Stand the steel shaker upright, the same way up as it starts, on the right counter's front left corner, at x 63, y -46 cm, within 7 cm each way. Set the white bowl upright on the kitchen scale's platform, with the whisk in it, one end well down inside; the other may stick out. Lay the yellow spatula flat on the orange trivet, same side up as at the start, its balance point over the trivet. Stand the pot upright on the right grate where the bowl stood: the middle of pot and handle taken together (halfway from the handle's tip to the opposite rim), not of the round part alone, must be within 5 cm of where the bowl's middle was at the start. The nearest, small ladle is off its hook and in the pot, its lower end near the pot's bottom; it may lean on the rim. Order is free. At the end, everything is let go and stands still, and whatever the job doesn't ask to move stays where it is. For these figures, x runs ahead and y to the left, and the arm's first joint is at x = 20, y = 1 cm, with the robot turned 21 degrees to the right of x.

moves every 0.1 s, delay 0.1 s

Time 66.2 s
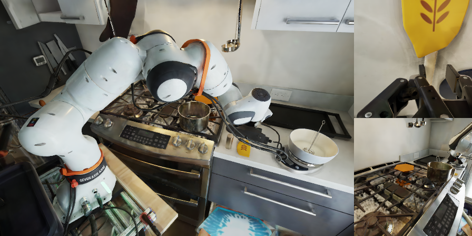C536 R590660425512592537408496539033e493536361

R506508500497500498500
R505509500497499498500
R505507500496499498500
R504506499496499498500
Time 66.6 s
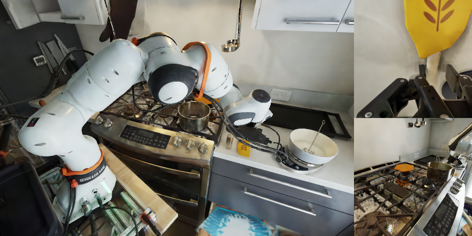C536 R590662425512592537408496540033e494538361

R503505498496499498467
R503505498496499498467
R502505497496499498470
R502505497496499498480
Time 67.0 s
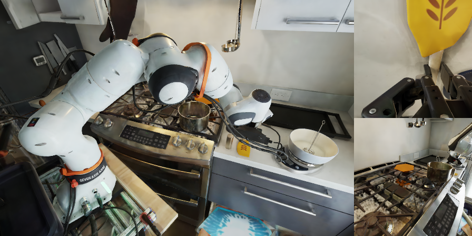C536 R591662425513592537408497540017e494538361

R501505497496499498486
R501505497496499498486
R501505497496499498486
R501505497496499498490
R501505497496499498490
R501505497496500498490
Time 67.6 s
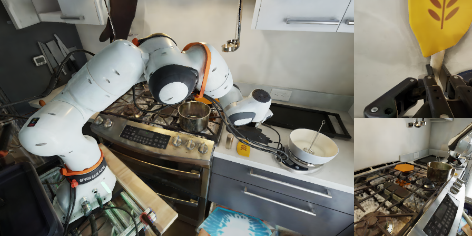C536 R591662426513592537408497539014e494538361

R500505497497500499490
R499505496
R498505496
R497504488
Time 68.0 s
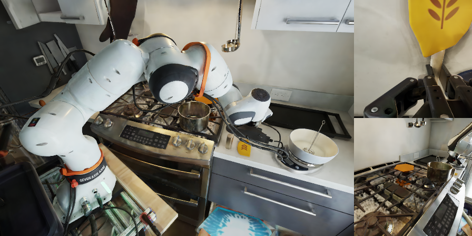C536 R592661426514592536408499539014e494538362

R496503481
R494501470
R491500460
R489496459
R485492463
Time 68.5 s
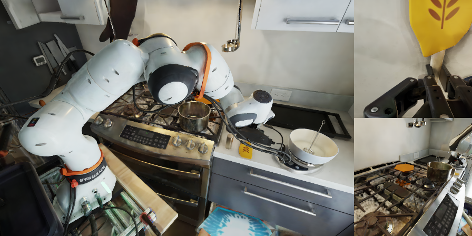C536 R593662422515592536408500539014e494538361

R484479476
R484465487
R485461495
R485460498
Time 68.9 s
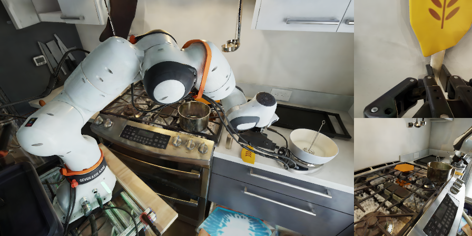C536 R593660413515593535408500540014e493535357

R484471498
R484481496
R484489496500501503490
R485492496500501503490
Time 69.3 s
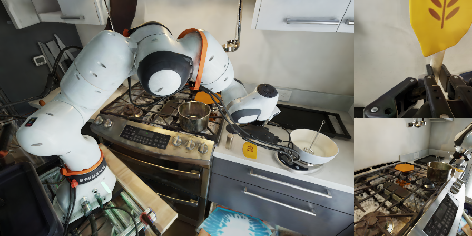C536 R593652414516592534408502538014e490530357

R486492496500501503490
R487491496500501503490
R488490496
R488490496
R488490496
R488490497
R488490497
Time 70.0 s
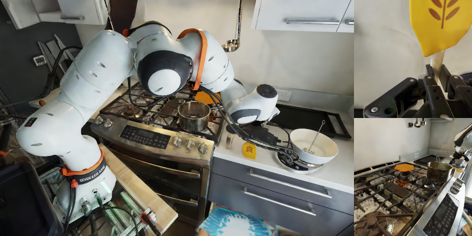C536 R592652414516593534408502538014e490530357

R489491497
R490492498
R490493498
R491494498
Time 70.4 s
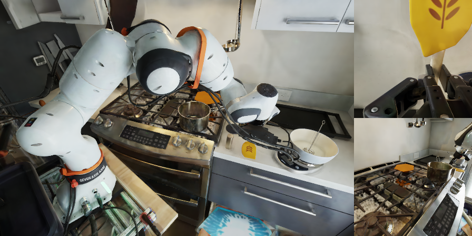C536 R592652413515593534407501538014e490529356

R491494498
R492493498
R492493499
R492493499
R492493499
R492493499
R492493499
R493494499
R494496499
R496498499
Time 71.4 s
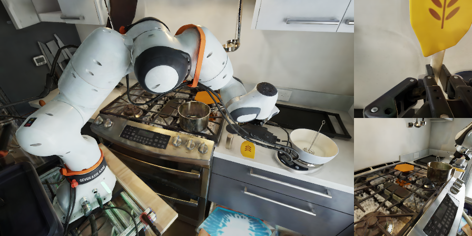C536 R590651413514593534408500539014e489528356

R498500499
hold
hold
R500492501
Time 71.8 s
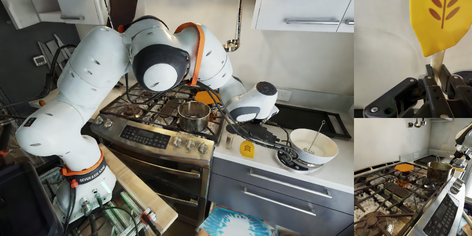C536 R589650413514593534408500539014e488526356

R500483502
R495463511501503500490
R490446519501506500490
R482433529500512500490
R476427536500517500490
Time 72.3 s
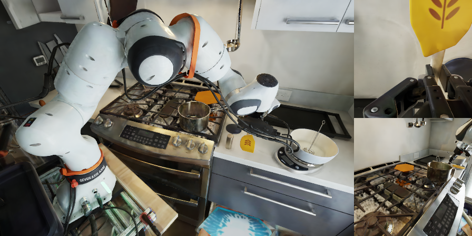C536 R589640416515593534409499542014e485522357

R470429544499520500490
R466434548499521500490
R463448553498523500490
R462460557498524500490
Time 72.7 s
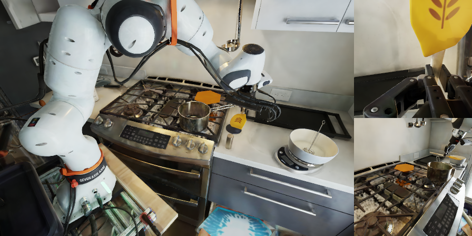C536 R581619431521592532419498558014e473510364

R461477561498525500490
R462489565498526499490
R463502567498526498490
R466509568499526498490
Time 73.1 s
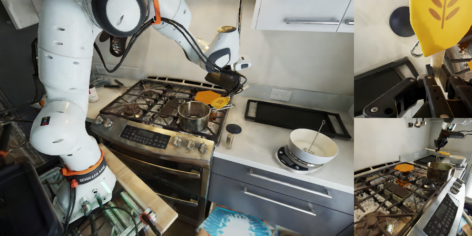C536 R568611451526593524436498577014e462504374

R470516571499526497490
R475520573500526497490
R484526577499524497490
R491531581499522497490
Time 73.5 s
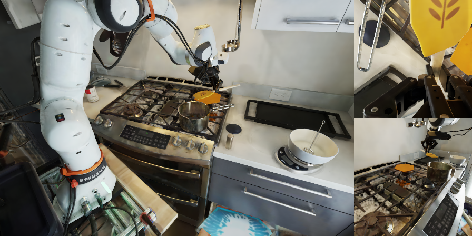C536 R553614471531594516459498591014e457506385

R505538584499516497490
R515544586499510496490
R528552583498505496490
R538557580498503496490
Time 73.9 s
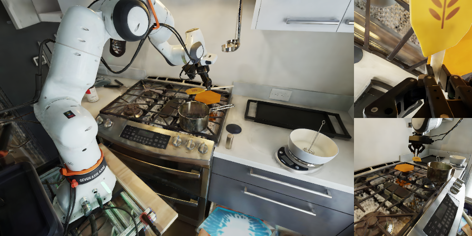C536 R548623491532594511475497597014e459517399

R540556570498502496490
R537554563499501495490
R528547548500500496490
R519541537500499496490
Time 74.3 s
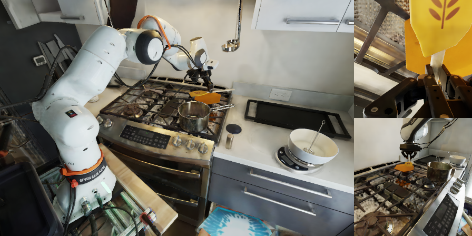C536 R555637507533594508479499598014e465538410

R511531527500499496490
R507523521500499497490
R504517517500499497490
R502514515500498497490
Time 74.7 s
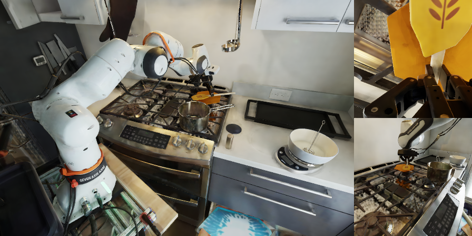C536 R559645511534594508479499598014e468551414

R501511513500498497490
R500509512499498497490
R500508512499498497490
R500507512499498497490
